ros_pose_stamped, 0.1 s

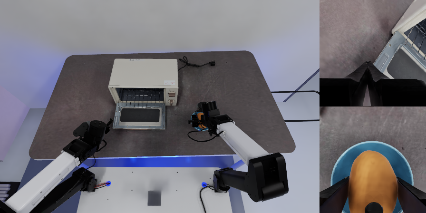R 305 -250 75, 52 1 -85, 3 -100 1, 61. L 255 256 116, 76 11 -64, 48 -75 44, 0. Camera -108 -38 865, 54 1 -84, 0 -100 -2
right_pose: {position: {x: 0.3049, y: -0.2504, z: 0.0753}, orientation: {x: -0.963, y: -0.017, z: -0.270, w: 0.001}}
right_gripper: {position: 0.0610}
left_pose: {position: {x: 0.2553, y: 0.2560, z: 0.1161}, orientation: {x: 0.841, y: 0.336, z: 0.414, w: 0.099}}
left_gripper: {position: 0.0000}

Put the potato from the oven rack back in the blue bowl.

right_pose: {position: {x: 0.3084, y: -0.2497, z: 0.0538}, orientation: {x: -0.960, y: -0.014, z: -0.278, w: 0.002}}
right_gripper: {position: 0.0442}
left_pose: {position: {x: 0.2552, y: 0.2440, z: 0.1100}, orientation: {x: 0.853, y: 0.281, z: 0.436, w: 0.066}}
left_gripper: {position: 0.0004}
